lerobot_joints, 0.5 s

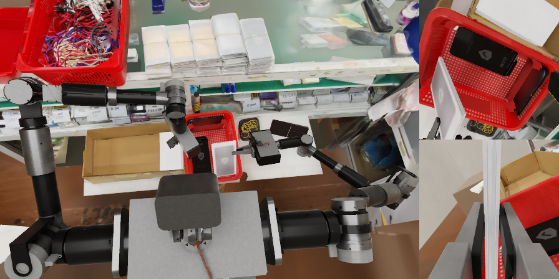R joints -76 40 41 -102 144 56 -82, 324 -149 156, -9 100 0, 89 8 -45, 8. L joints -32 91 14 -97 63 -75 -28, 322 37 291, 7 1 -100, 88 47 7, 82. Camera -33 -34 1250, 36 -2 -93, -7 -100 -1
{"right_j1.pos": -76.0, "right_j2.pos": 39.9, "right_j3.pos": 41.1, "right_j4.pos": -102.3, "right_j5.pos": 144.4, "right_j6.pos": 55.7, "right_j7.pos": -81.5, "right_grip.pos": 10, "left_j1.pos": -32.3, "left_j2.pos": 90.5, "left_j3.pos": 13.5, "left_j4.pos": -96.5, "left_j5.pos": 62.6, "left_j6.pos": -75.2, "left_j7.pos": -27.9, "left_grip.pos": 100}

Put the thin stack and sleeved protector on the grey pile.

{"right_j1.pos": -62.4, "right_j2.pos": 35.6, "right_j3.pos": 41.9, "right_j4.pos": -105.2, "right_j5.pos": 149.0, "right_j6.pos": 55.2, "right_j7.pos": -53.6, "right_grip.pos": 0, "left_j1.pos": -32.1, "left_j2.pos": 90.6, "left_j3.pos": 13.5, "left_j4.pos": -96.5, "left_j5.pos": 62.8, "left_j6.pos": -74.9, "left_j7.pos": -27.8, "left_grip.pos": 100}
